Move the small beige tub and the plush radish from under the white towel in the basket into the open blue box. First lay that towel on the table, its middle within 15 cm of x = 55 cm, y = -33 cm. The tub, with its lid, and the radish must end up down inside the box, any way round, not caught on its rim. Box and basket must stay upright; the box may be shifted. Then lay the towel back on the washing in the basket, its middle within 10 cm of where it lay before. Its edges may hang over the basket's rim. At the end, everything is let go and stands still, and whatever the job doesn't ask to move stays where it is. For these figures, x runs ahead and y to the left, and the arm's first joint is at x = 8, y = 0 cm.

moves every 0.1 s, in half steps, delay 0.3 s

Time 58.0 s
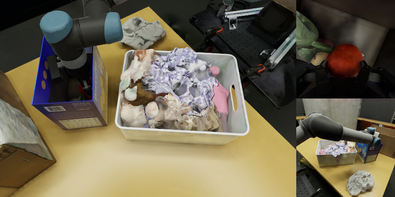C563 R442658340500600498460502592055

R500498500500500500523
R500498500500500500508
hold
hold
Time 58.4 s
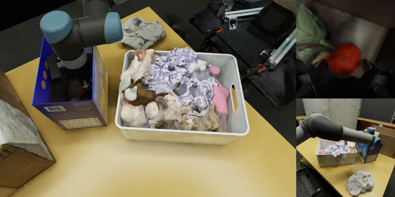C563 R442658340500600498460502592084

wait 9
R493434498499498504500
R487290497498494515500
R487294497498494515500
R498180501497490526500
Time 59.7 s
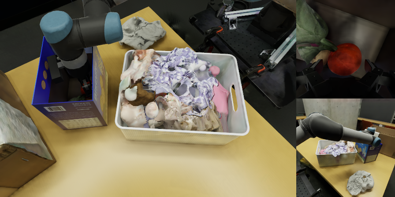C563 R443658340500600498460502592085

R502244501498492521500
R513242503498490521500
R513316503498492515500
R513378501499494511500
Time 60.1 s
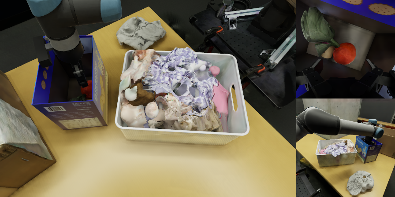C563 R441629340493600497457500590085

R508428498500496506500
R506462498
R503480497
R501490498
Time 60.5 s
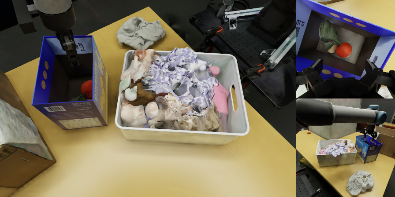C563 R442609340487599496455498589085

R501494498
R501498498
hold
hold
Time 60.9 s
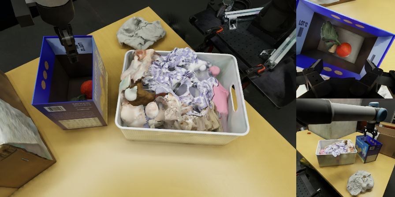C563 R442606340486599496455497589085

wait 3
R503502512501506498500
R516500543505520495500
R535496588512540490500
R557492638519562486500
R581486679527580484500
